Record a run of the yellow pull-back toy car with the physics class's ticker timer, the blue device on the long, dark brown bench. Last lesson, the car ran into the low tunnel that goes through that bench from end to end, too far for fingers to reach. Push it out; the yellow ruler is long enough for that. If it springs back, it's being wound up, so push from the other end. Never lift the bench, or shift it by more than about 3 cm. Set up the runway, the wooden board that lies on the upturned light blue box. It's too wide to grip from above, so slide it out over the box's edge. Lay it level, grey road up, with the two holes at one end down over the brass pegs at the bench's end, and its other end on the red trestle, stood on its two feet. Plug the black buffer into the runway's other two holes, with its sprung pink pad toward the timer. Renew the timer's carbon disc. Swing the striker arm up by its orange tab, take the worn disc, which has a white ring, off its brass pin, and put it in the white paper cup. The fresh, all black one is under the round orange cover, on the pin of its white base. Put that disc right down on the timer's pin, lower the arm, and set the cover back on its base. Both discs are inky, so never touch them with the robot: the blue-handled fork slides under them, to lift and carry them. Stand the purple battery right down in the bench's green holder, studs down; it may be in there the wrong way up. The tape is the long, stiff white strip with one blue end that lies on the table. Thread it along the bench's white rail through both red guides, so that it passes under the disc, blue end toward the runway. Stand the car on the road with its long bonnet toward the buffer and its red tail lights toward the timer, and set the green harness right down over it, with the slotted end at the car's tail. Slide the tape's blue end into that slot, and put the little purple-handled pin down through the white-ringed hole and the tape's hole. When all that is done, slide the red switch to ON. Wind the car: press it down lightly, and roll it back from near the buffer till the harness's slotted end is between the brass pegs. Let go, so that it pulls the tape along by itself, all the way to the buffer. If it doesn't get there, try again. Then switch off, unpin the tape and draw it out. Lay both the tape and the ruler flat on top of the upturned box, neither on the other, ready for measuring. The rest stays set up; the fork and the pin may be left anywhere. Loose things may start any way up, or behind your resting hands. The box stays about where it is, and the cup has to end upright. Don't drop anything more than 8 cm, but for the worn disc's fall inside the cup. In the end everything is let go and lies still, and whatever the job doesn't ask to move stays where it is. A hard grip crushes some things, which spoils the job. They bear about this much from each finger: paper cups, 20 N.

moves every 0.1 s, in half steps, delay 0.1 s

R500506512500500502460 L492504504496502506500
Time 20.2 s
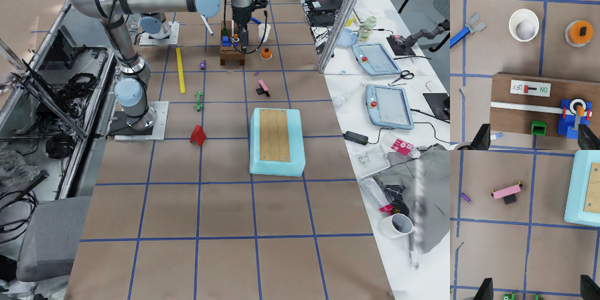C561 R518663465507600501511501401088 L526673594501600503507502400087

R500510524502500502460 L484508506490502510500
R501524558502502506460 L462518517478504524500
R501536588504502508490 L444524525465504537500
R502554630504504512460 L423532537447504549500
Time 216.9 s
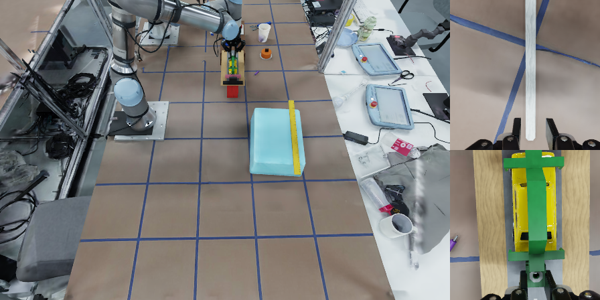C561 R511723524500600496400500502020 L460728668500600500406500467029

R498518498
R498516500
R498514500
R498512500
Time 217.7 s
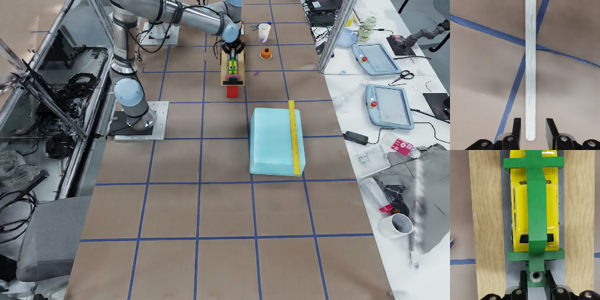C561 R511726524500600496400500502020 L460728668500600500406500467029

hold
R500502498500500502514
R500500500500500502513
R500500500500500502513
R500500500500500500513
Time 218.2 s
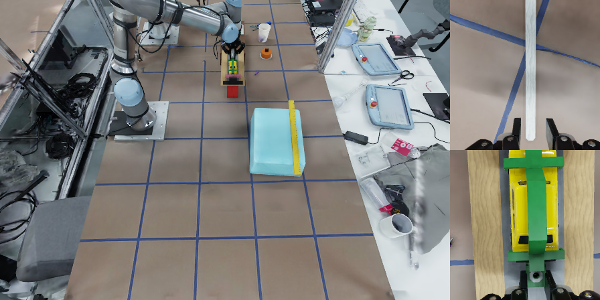C561 R510726524500600496400500502020 L460728668500600500406500467029

R502492500500500500512
R502484500
R502468502
R502450502
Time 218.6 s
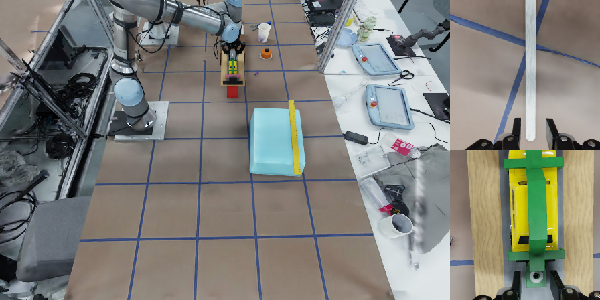C561 R510726524499600496400499502033 L460728668500600500406500467029

R502436504
R500428504
R500434504
R500444504
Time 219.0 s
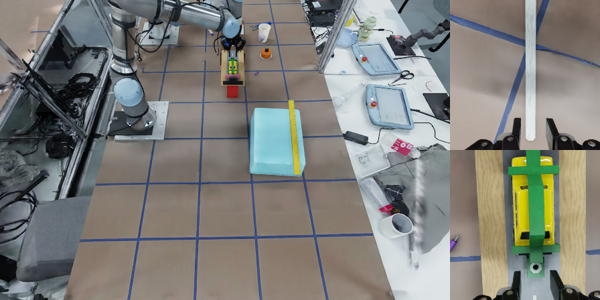C561 R511719524499600496400499502033 L460728668500600500406500467029

R498460504
R498474502
R498484502
R500490502
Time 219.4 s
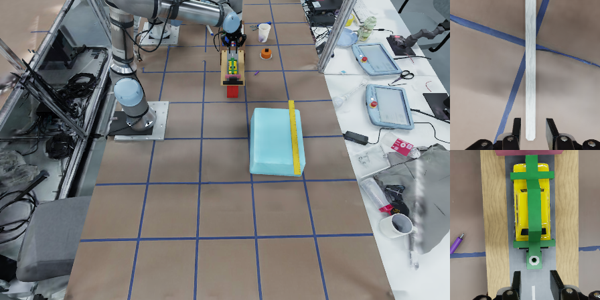C561 R511714524499600496400499502033 L460728668500600500406500467029

R500494502
R500494502
R500496502
hold
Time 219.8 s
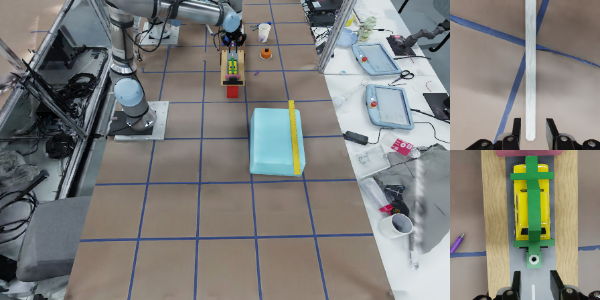C561 R511714524499600496400499502033 L460728668500600500406500467029

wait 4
L500506500
L500512500
L500526502
L500538502
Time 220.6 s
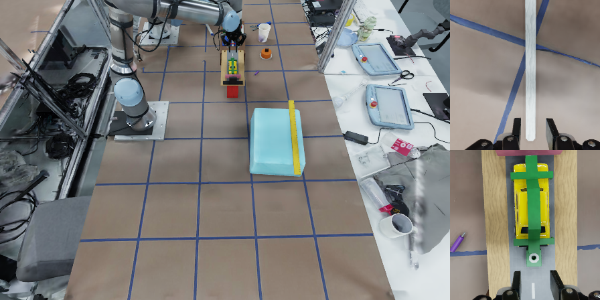C561 R511713524500600496400500502033 L460729668500600499406500467029

L500556502
L498568502
L498576500
L498580500
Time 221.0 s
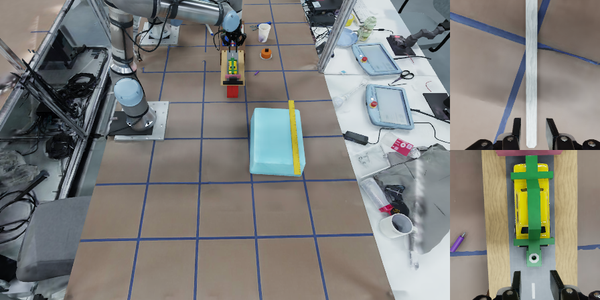C561 R511713524500600496400500502033 L460735669500600499406500467029

L498576500
L498568500
L500556500
L500544500
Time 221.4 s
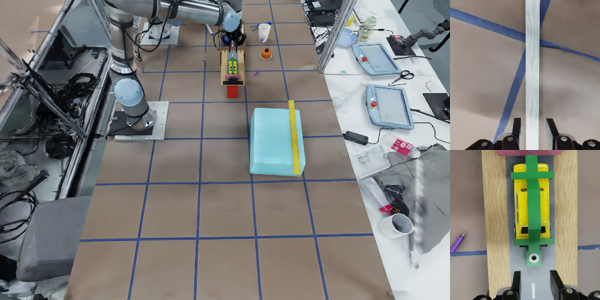C561 R511713524500600496400500502033 L459744669500600499406500467029

L500532500
L500524500
L500516500
L500510500
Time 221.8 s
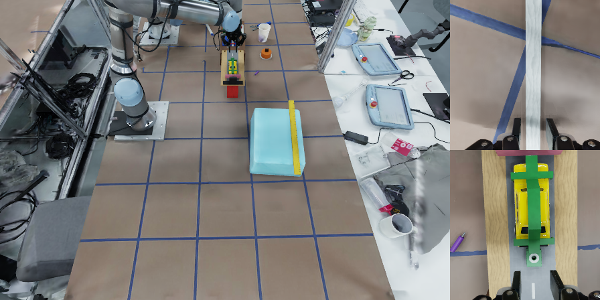C561 R511713524500600496400500502033 L459748669500600499406500467029

L500506500
hold
hold
hold
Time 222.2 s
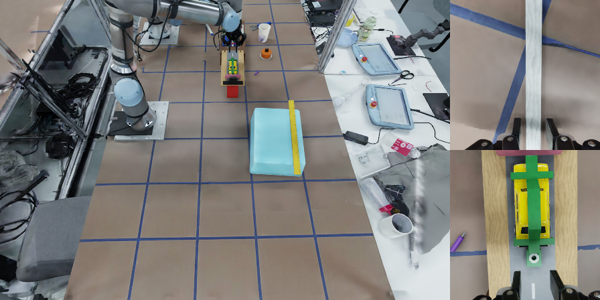C561 R511713524500600496400500502033 L459749669500600500406500467029

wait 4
L500498500
L500496500
L500496500500500500471
L500498500502500500471
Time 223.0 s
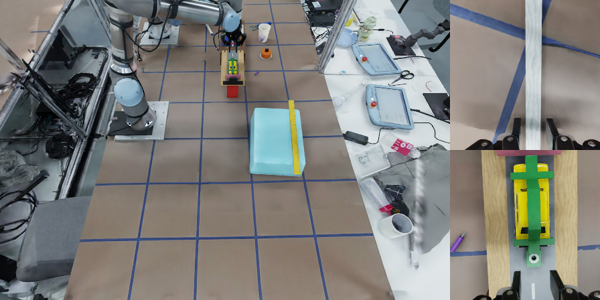C561 R511713524500600496400500502033 L459749669500600499406500467029

L500498502502500500471
hold
L500500500500500500488
hold
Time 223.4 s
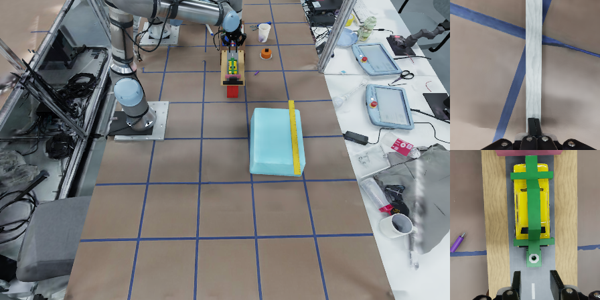C561 R511713524500600496400500502033 L459749669500600500406500467000

hold
L500502498500500500529
L500502498500500500529
L500502498500500500529
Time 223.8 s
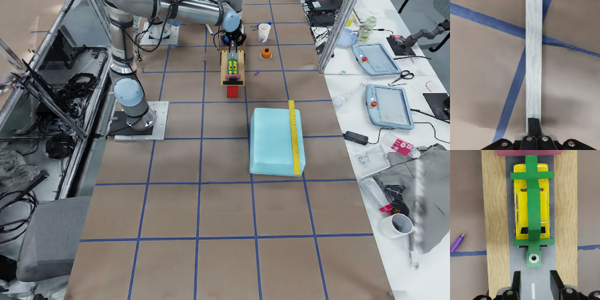C561 R511713524500600496400500502033 L459749669500600500406500467000

L500500500500500500528
L500500500500500500512
hold
L500500500
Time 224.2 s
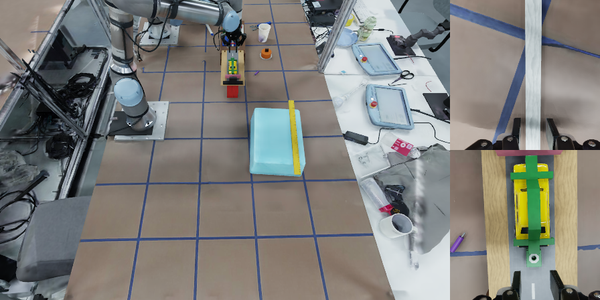C561 R511713524500600496400500502033 L459749669500600500406500467029

L500502500
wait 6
L500500500500500500471
L500500500500500500471
L500500500500500500471
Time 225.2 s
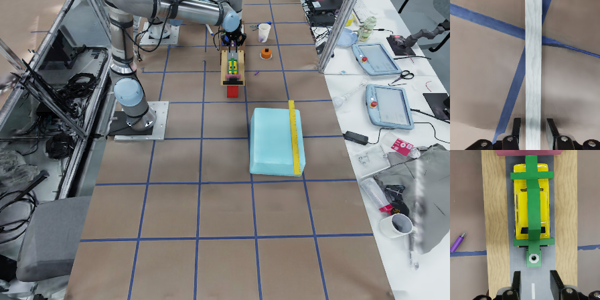C561 R511713524500600496400500502033 L459749669500600500406500467029

L500500500500500500472
L500500500500500500488
hold
hold
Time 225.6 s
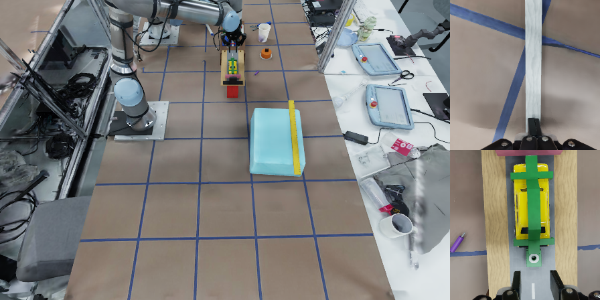C561 R511713524500600496400500502033 L459749669500600500406500467000

L500500500500500500529
L500498500500500500529
L500498500500500500529
L500500500500500500528
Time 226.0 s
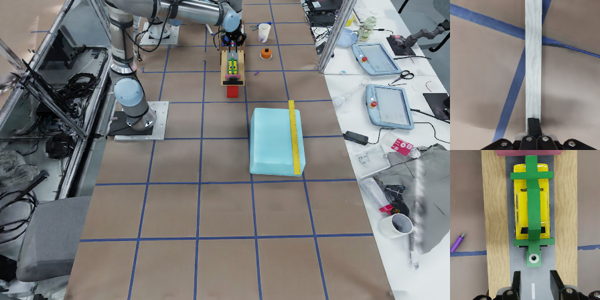C561 R511713524500600496400500502033 L459749669500600500406500467009

L500500500500500500512
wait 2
L500502502
L500504502
L500504502
L500504500
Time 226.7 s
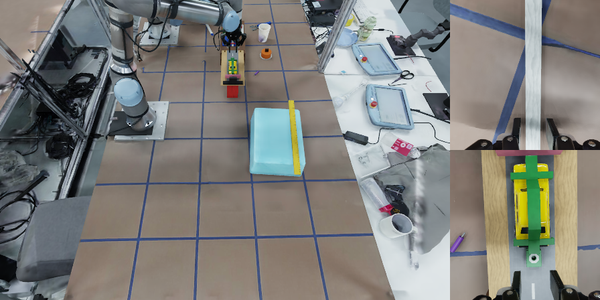C561 R511713524500600496400500502033 L459749669500600500406500467029

hold
hold
hold
hold
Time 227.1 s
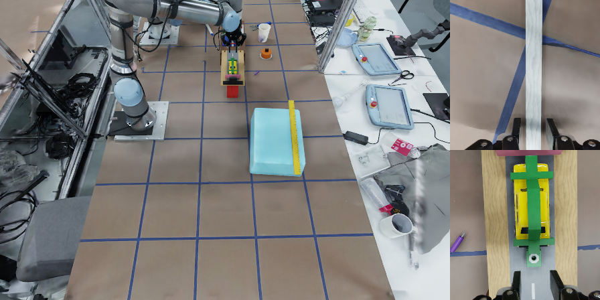C561 R511713524500600496400500502033 L459750669500600500406500467029

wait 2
L500500500500500500471
L500500502500500500471
L500500502500500500471
hold
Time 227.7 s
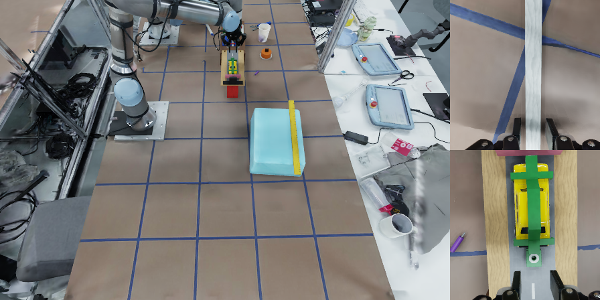C561 R511713524500600496400500502033 L459750669500600500406500467022

L500498502500500500485
L500498502500500500485
R498492490 L502492500500500500485
R498484478 L500488500
R495464448 L500468500
R493446420 L500450500
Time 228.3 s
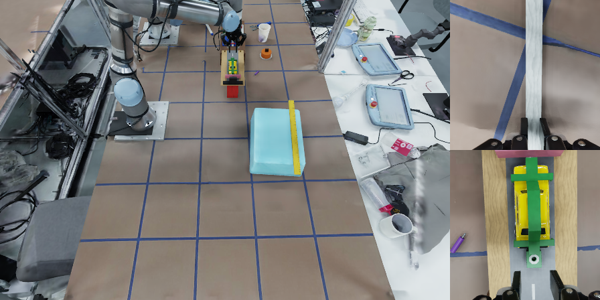C561 R511713523500600496400500502033 L459749669500600500406500467015

R490422384 L500414500
R490404356 L500382500
R488396330 L502346498
R485396314 L504320496
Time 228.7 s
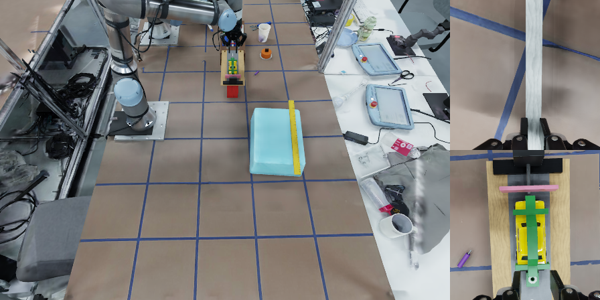C561 R510704511500600496400500502033 L459740669500600500406500467015

R485408300 L522314484500504500490
R483422292 L538316473500506500490
R483442290 L573342451500514500490
R483458292 L603364432500520500490
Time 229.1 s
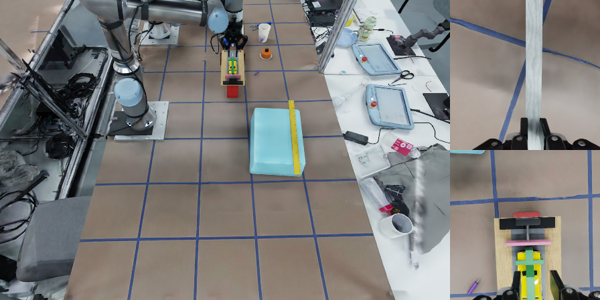C561 R509693487500600496400500502033 L462719668500600500405500468015

R483472316 L635400412500526500490
R486482340 L659428400500532500490
R488490384 L676460389500534500490
R491494420 L686484383500536500490
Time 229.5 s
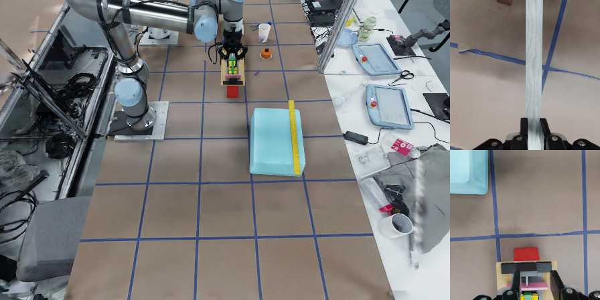C561 R507689465500600496400500502033 L477706659500600500403500477015

R493496452 L684516383500536500490
R496498474 L680540387500534500490
R496498486 L655568402500530500490
R498500494 L631586416500526500490
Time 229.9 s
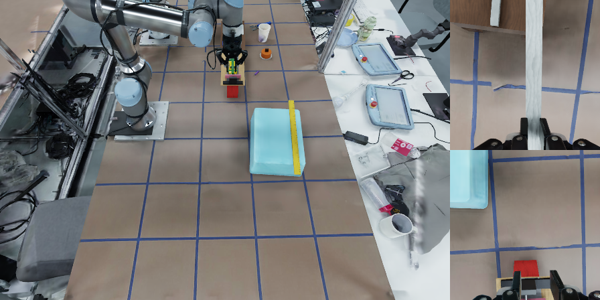C561 R506688457500600496400500502033 L498706646500600500400500492015

L593592439500518500490
L563592457500512500490
L538572473502508500490
L520552486
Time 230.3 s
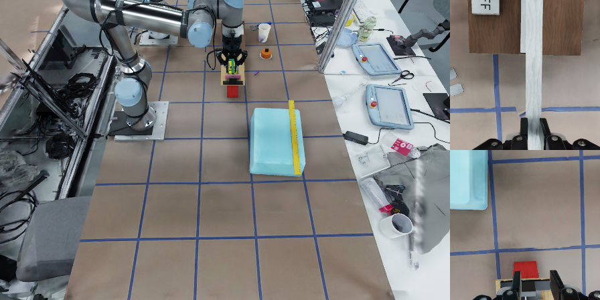C561 R506688457500600496400500502033 L511716638500600500400500501015

L508532492
L504518496
L500510498
L500506498
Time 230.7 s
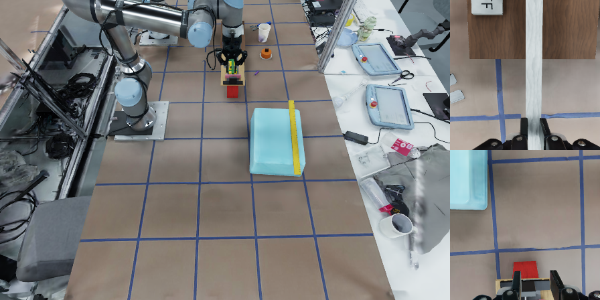C561 R506688457500600496400500502033 L513721637500600500400500502015

L500504498
hold
hold
hold
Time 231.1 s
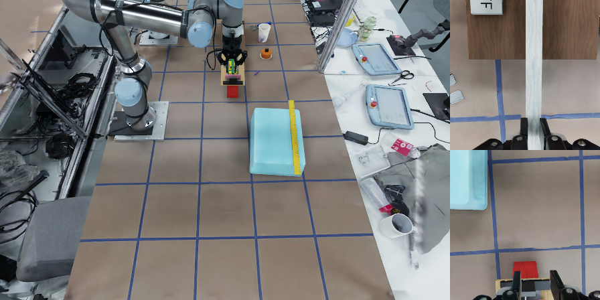C561 R506688457500600496400500502033 L513721637500600500400500502015

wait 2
L500500498
L500502496
L500506494502500500490
L500510490
L500514488504500500490
L500516484
L500516482
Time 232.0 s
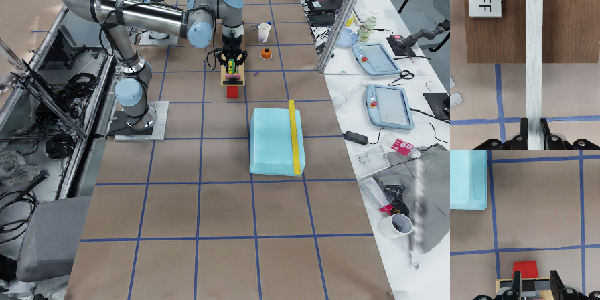C561 R506688457500600496400500502033 L513723636500600501400500502015

L500514480
L500510476
L500508472
L500504466
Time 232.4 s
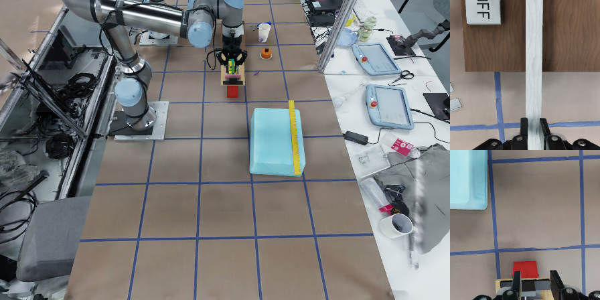C561 R506688457500600496400500502033 L513724633500600502400500502015

L497502464
L497502458
L499500456
L499498452
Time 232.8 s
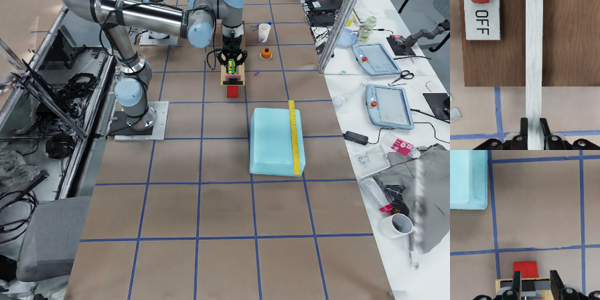C561 R506688457500600496400500502033 L513725629500600502400500502015

L499498448
L499498446
L499498444
L499498442
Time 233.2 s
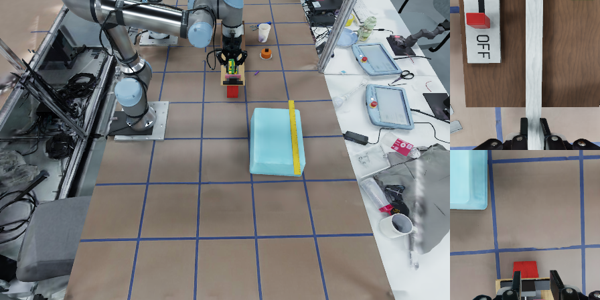C561 R506688457500600496400500502033 L513725623500600502400500502015

L499498442
L499498440
L499498436
L499498430
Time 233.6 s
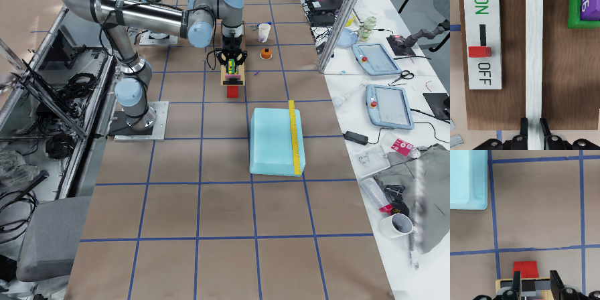C561 R506688457500600496400500502033 L513725616500600502400500502015

L499498426
L499498420
L499498416
L499500412
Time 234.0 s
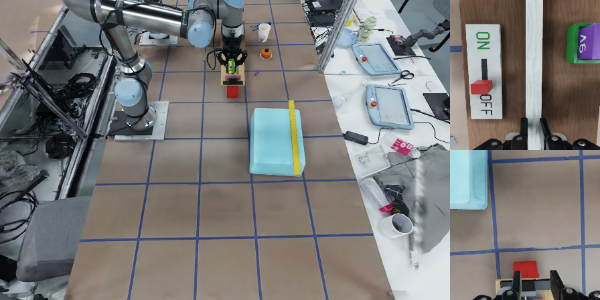C561 R506688457500600496400500502033 L512725607500600502400500502015

L499500410
L499500410
L499500412
L499500422
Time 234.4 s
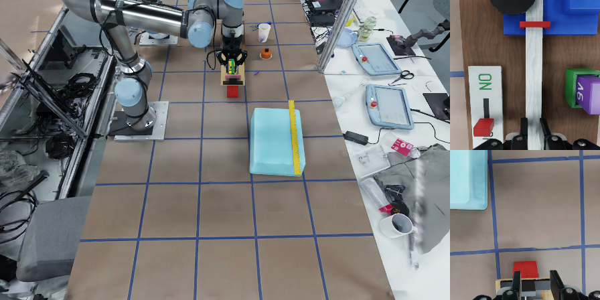C561 R506688457500600496400500502033 L512725596500600502400500502015

L499500432
L499502448
L501502462
L502502476
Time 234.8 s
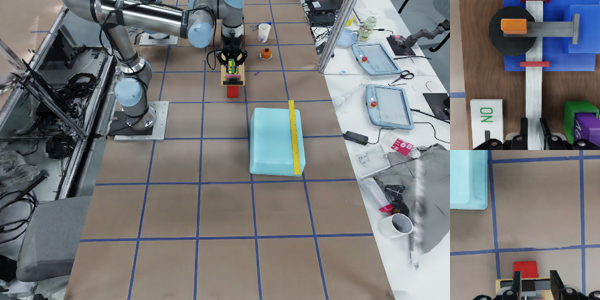C561 R506688457500600496400500502033 L512725588500600502400500502015

L502502486
L502502494
hold
hold
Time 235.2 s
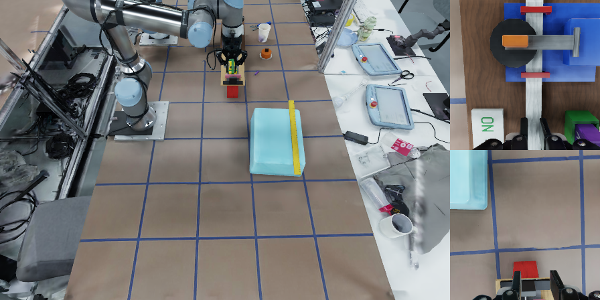C561 R506688457500600496400500502033 L512725586500600502400500502015

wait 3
L500502498
L500502496
L498502492
L498502490
L496502484
L496502482500502502490
L496502478
L498502476
